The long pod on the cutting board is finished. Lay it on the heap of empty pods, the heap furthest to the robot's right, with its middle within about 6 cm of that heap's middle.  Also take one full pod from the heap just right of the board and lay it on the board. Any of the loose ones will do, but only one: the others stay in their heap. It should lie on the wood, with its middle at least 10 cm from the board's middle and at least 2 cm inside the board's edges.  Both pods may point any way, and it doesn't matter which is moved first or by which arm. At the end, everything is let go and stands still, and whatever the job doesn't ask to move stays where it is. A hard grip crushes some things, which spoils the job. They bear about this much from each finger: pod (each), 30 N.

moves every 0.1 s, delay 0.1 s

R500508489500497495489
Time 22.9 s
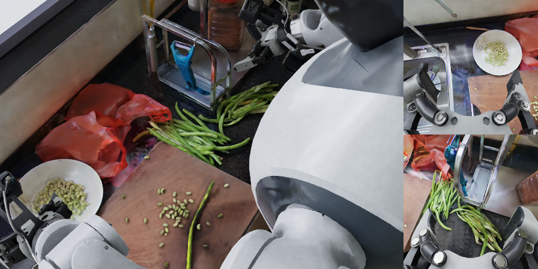C552 R524689459422557527533500594121e618679383 L422689349438559552564500577121e520682273

R499516479500494491489
R498523468500490484477
R499527464500486478482
R498525465501484476476
R497523470502484476484e506490556
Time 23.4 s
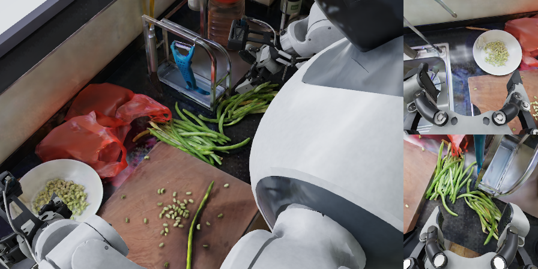C552 R524701444440579514515494599091e620677392 L422689349438559552564500577121e520682273

R496523472501484477478e501488564
R499526474501483475485
R499528477501484476477
R501530481503483475484
R503534485503484476477e458456578
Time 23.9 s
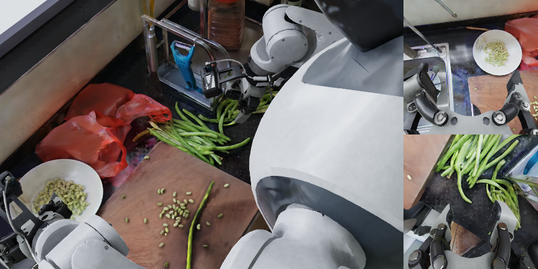C552 R522714430471596501489496599061e617669421 L422689349438559552564500577121e520682273

R503535490504485478485e449465557
R501528494503490485491
R498521496503494490500
R497511496501497495500e483497507
R498503499
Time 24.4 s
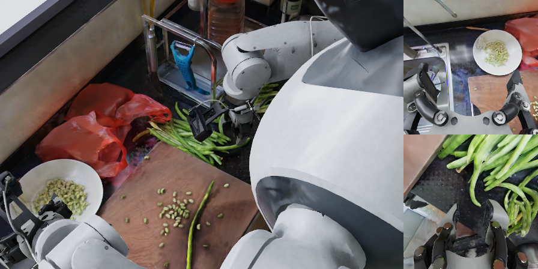C552 R522729423500600500470500595043e600658442 L422689349438559552564500577121e520682273

R498499502
hold
hold
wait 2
R500510500500498500481
R500519500500497501481
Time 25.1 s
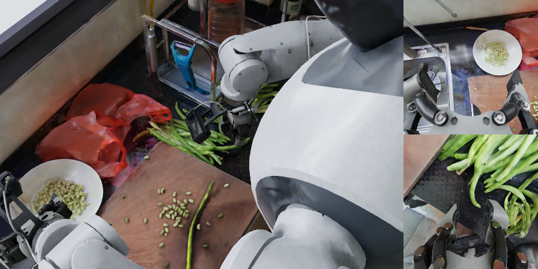C552 R522730424499600501468499595037e598657443 L422689349438559552564500577121e520682273

R501521498500498500488
R502518498e495496504
R500513498e493493507
R500507502
R499503502500499500482
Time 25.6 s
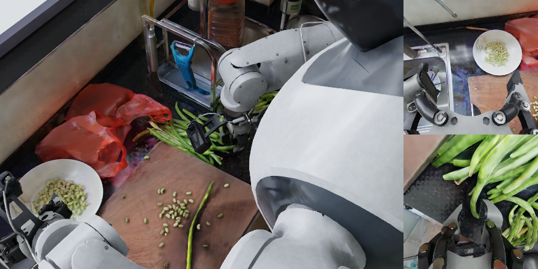C552 R522737424500600500466499594025e597657443 L422689349438559552564500577121e520682273

R499501500500499500482
R499500500500500500489
hold
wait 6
R505492497
R509485494
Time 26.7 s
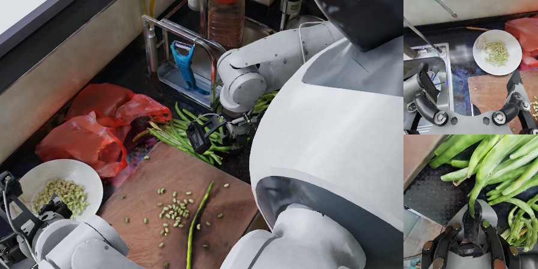C552 R522737423500600500466499594008e597656444 L422689349438559552564500577121e520682273

R512475491
R513470491e508480511
R508472494e504479512
R504476499
R502487500
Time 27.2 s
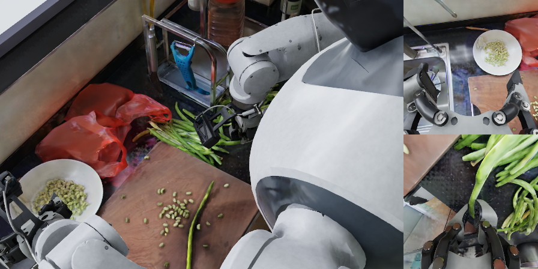C552 R526724419500600500466500594008e599650447 L422689349438559552564500577121e520682273

R501495500
hold
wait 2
R490499493500502500500
R479499485500504500500
R464499474500508501500
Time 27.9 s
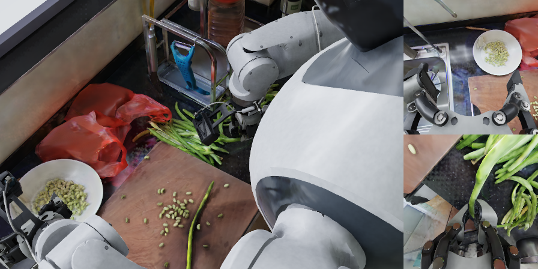C552 R523723417500600501469499595008e593651447 L422689349438559552564500577121e520682273

R456499469500511501500e443502500
R450498466500512501500
R447498466501513501500
R454505468500509501500
R461511473500506501500
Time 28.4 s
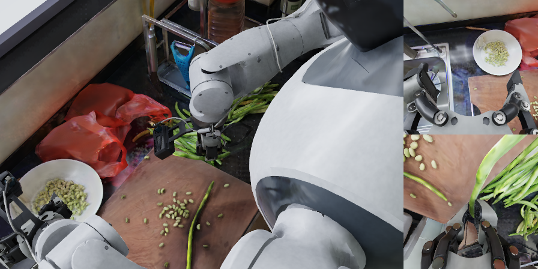C552 R501723403499600501492499600008e570654445 L422689349438559552564500577121e520682273

R478517483500503500500e471500489
R489519490e482495496
R497515500
R500511501
R501506499500500500513
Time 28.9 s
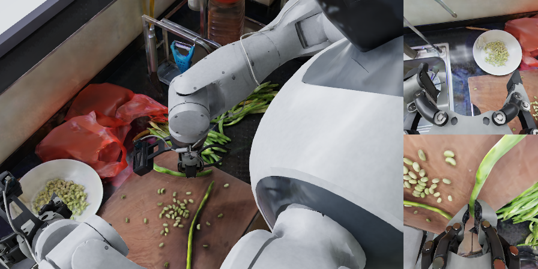C552 R495730398499600501495499600008e560654441 L422689349438559552564500577121e520682273

R502503499500500499513e496495502
R501502499500500500510e496494502
R499500502
hold
hold
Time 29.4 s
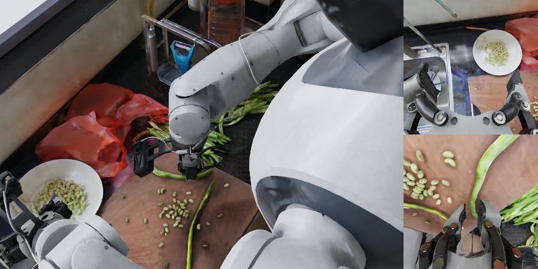C552 R495731398499600501495499600020e559652442 L422689349438559552564500577121e520682273

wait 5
R500489499500499500500
R500477499500498500500
R498467489500485500500
R497464479500473500500e477470504
R497474468500465501500e470472498
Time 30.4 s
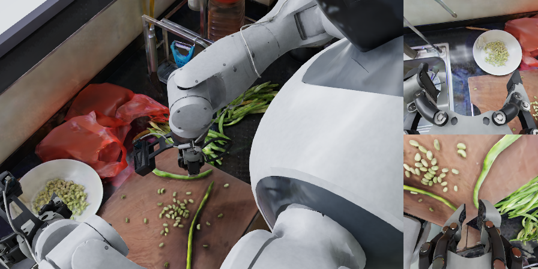C552 R496721393501600499475501597020e555648442 L422689349438559552564500577121e520682273

R495485467501463501500
R498495464501463500500
R499498464500463500500
R499502464500463500500e469484482
R498503463501463501500e467481479
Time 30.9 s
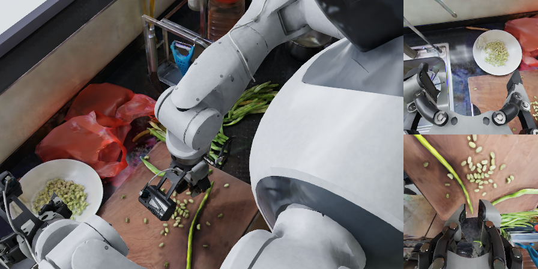C552 R494718375500600499420501560020e542641437 L422689349438559552564500577121e520682273

R497507466502466501500
R497511466501469500500
R499513473500478500500
R499513479500486500500e482489481
R500509490500494500500e487488489
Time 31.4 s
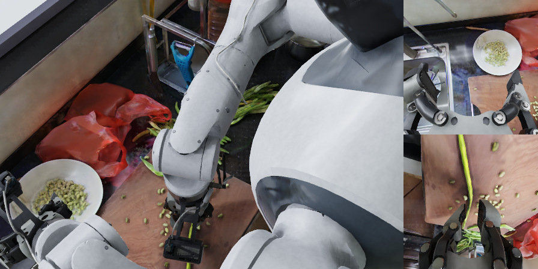C552 R494722360500600499402500519020e532637428 L422689349438559552564500577121e520682273

R498502500
R498500502
hold
hold
R499509500
R500518500501499500500
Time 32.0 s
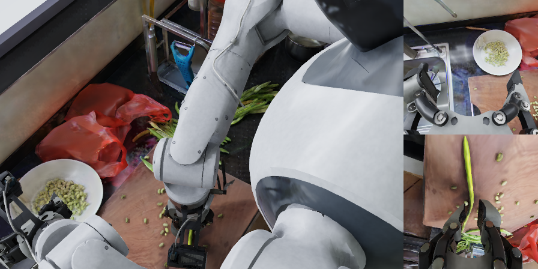C552 R493724359499600500401499516020e529635425 L422689349438559552564500577121e520682273

R502520499
R502517498
R501512499e497499496
R502509499e496496497
R500504501500499500486
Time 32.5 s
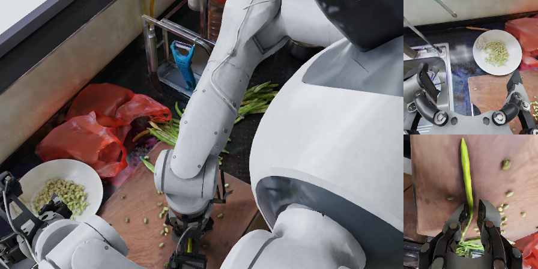C552 R494732359499600500401499515020e528637423 L422689349438559552564500577121e520682273

R500501500500499500486
R500500501500500500491
hold
hold
hold
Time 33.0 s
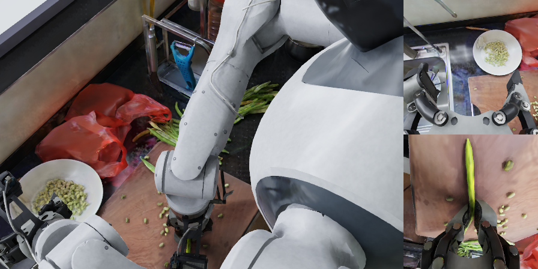C552 R494732359500600500401500514008e528636424 L422689349438559552564500577121e520682273

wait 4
R500492500
R500485500
R501478502
R503475504
R504478506
R504482506e500480507
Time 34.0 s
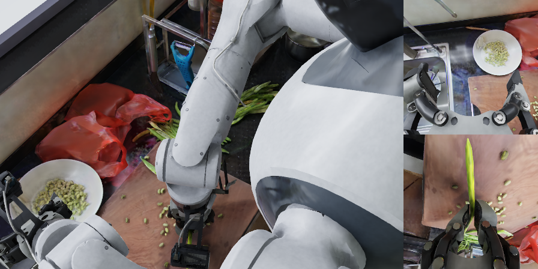C552 R495722360499600500401499514008e528632426 L422689349438559552564500577121e520682273

R502491504e498485503
R499497503
hold
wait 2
R503500512500502500500
R505499524501504501500
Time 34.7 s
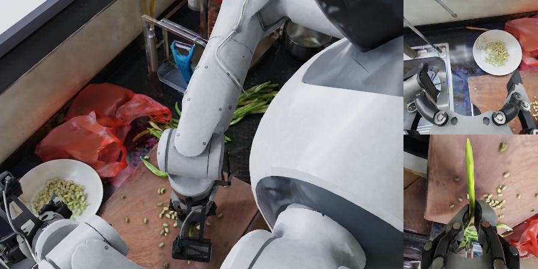C552 R496720362499600500401499515008e531627430 L422689349438559552564500577121e520682273

R507498543502509502500
R509498552501512503500
R511498561502516504500
R512498563502519504500
R513498563502520504500
